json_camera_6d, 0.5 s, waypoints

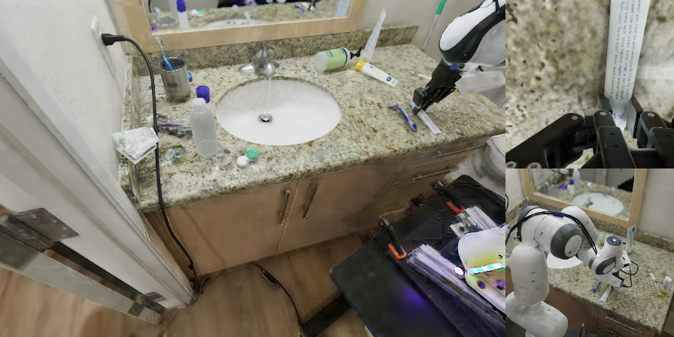R 540 -191 793, -6 55 83, -96 20 -20, 19. Camera 509, 3 -61 -79
{"arm": {"position": [0.540, -0.191, 0.793], "rotation": [0.276, 0.808, -0.521, -0.959, 0.200, -0.199], "gripper": 0.019}}

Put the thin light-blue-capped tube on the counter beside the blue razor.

{"arm": {"position": [0.541, -0.200, 0.801], "rotation": [0.282, 0.810, -0.515, -0.958, 0.208, -0.198], "gripper": 0.044}}
